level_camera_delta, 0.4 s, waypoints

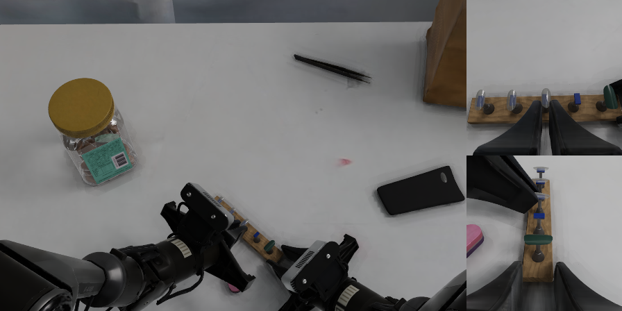R 25 867 303, -63 48 61, 70 0 72, 24. L -40 847 342, 53 65 54, 71 0 -71, 5. Camera 881, -5 87 48, 100 5 0

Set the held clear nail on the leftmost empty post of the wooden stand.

R500500500500499501496 L499499499500500499511
